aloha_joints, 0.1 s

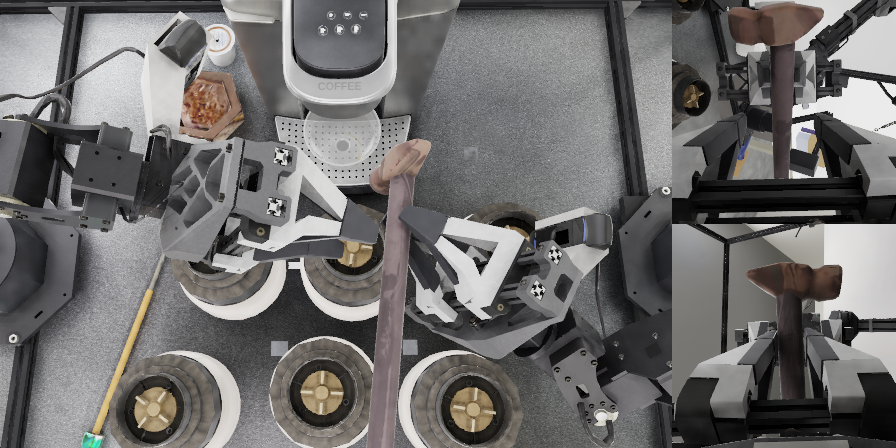R joints 32 -2 35 59 -87 52, -40 -46 371, 56 73 39, 4 44 -90, 19. L joints -6 -17 14 0 28 -92, -55 1 389, -10 -91 -41, -3 -41 91, 54. Camera -163 -2 805, 27 2 -96, 0 -100 -2
[-0.108, -0.296, 0.237, -0.001, 0.485, -1.602, 0.75, 0.562, -0.028, 0.607, 1.034, -1.519, 0.903, 0.27]

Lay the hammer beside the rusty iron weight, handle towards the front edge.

[-0.193, -0.265, 0.209, 0.202, 0.499, -1.775, 0.76, 0.562, -0.028, 0.607, 1.034, -1.519, 0.902, 0.00]
